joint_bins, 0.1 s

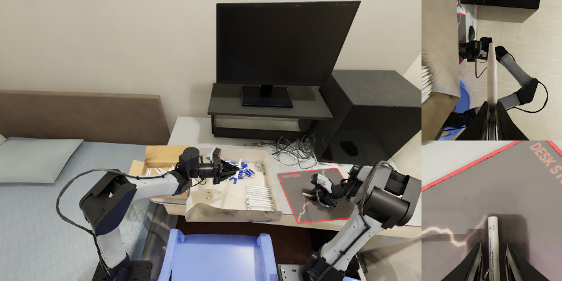R joints -38 116 71 -59 -38 -110, 302 -437 14, 22 60 -77, 93 -38 -2, 27. L joints -40 106 60 40 45 -90, 305 -79 205, 9 -99 -8, 9 -7 99, 9. Camera -105 -14 791, 70 4 -72, 3 -100 -3

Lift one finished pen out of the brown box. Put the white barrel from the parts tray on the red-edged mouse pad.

128 126 129 128 129 128 72 128 128 128 128 128 128 11
